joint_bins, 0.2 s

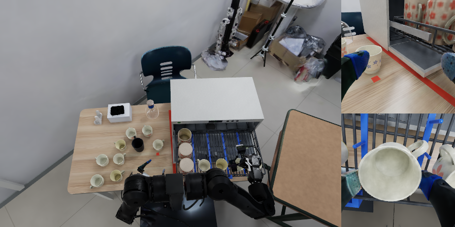R joints -46 53 35 101 58 16 -67, 146 -363 137, 17 2 -99, 10 -99 0, 68. L joints 17 -20 22 53 5 -14 -73, 187 97 115, 78 -61 14, -62 -78 0, 91. Camera -129 16 1263, 50 -2 -87, -7 -100 -2

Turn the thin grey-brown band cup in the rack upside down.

125 127 137 133 130 128 122 76 134 125 127 141 125 124 133 255
